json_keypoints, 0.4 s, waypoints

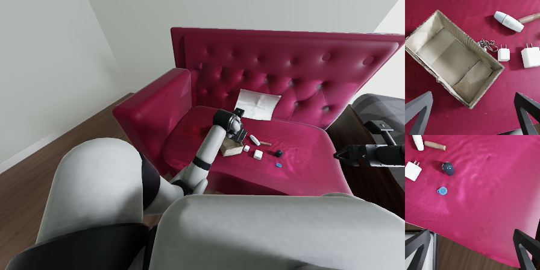R 328 -484 255, 54 0 -84, 0 -100 0, 89. L 507 -88 185, 50 -35 -79, -57 -82 0, 89. Base. Camera 65 62 634, 69 1 -72, 2 -100 0
{"right": {"points": [263.3, -484.5, 356.3, 328.2, -429.6, 255.5, 328.0, -538.8, 255.1]}, "left": {"points": [446.7, -45.8, 279.7, 476.2, -132.8, 185.2, 538.1, -43.1, 184.8]}, "base": [0.0, 0.0, 0.000]}

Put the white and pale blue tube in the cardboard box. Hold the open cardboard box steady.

{"right": {"points": [263.4, -484.5, 356.4, 328.4, -429.4, 255.8, 328.2, -538.7, 255.1]}, "left": {"points": [446.6, -45.8, 279.8, 476.2, -132.8, 185.3, 538.0, -43.1, 184.8]}, "base": [19.5, -3.0, 0.013]}
